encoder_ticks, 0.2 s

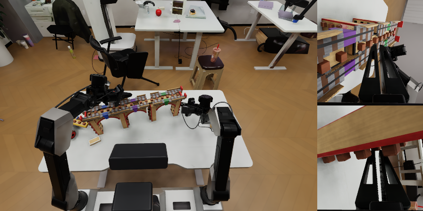R joints -1 126 -59 -39 39 -79, 498 -231 86, 68 65 -34, 56 -16 81, 5. L joints -18 117 -98 15 -34 -66, 446 73 237, 50 -73 -47, 20 -43 88, 3. Camera -86 -54 804, 62 -4 -78, -4 -100 1
2037,3482,1377,1603,2496,1147,5,1846,3376,933,2221,1659,1301,3

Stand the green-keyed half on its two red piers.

2042,3485,1373,1603,2494,1148,5,1846,3376,933,2221,1659,1301,3
